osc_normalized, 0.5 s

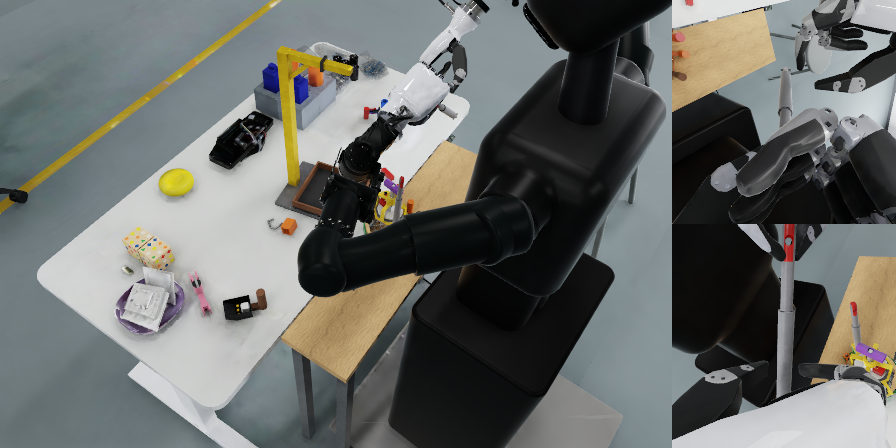R 290 -111 384, -59 53 -61, 80 47 -36, 24, tips -15 121 191, -16 173 200, -26 128 150, -48 134 143, -69 139 137. L 262 -32 416, -18 -67 -72, -15 -70 70, 10, tips 57 140 189, 60 173 199, 60 135 146, 80 139 136, 101 145 128. Camera -145 775 1143, 40 -48 -78, -77 -64 0

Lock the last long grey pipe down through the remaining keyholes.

[0.024, -0.027, 0.011, -0.001, -0.016, -0.012, 0.39, 0.000, 0.000, 0.000, 0.000, 0.000, 0.000, 0.000, 0.000, 0.000, 0.000, 0.000, 0.000, 0.000, 0.000, 0.000, 0.000, 0.000, 0.000, 0.000, 0.000, 0.000, 1.00, 0.000, 0.000, 0.000, 0.000, 0.000, 0.000, 0.000, 0.000, 0.000, 0.000, 0.000, 0.000, 0.000, 0.000, 0.000]
